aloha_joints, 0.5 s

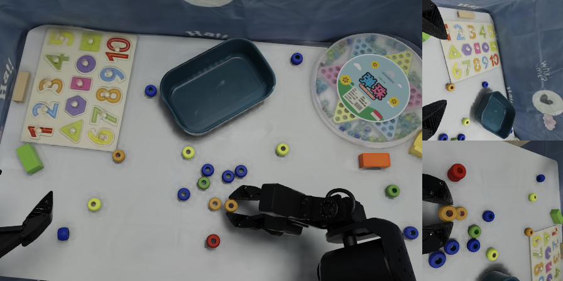R joints 14 -22 21 -124 29 30 70, 270 -21 48, 6 69 -72, 100 -10 -1, 27. L joints 57 8 49 -161 27 48 -33, 267 333 222, 78 -22 -59, -28 -96 -2, 92. Camera 193 16 878, 25 2 -97, 10 -100 0
[0.999, 0.134, 0.849, -2.817, 0.471, 0.843, -0.571, 1.00, 0.237, -0.382, 0.372, -2.165, 0.514, 0.529, 1.225, 0.30]

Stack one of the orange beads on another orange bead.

[0.999, 0.134, 0.849, -2.817, 0.471, 0.843, -0.571, 1.00, 0.201, -0.342, 0.433, -2.138, 0.554, 0.558, 1.208, 0.18]
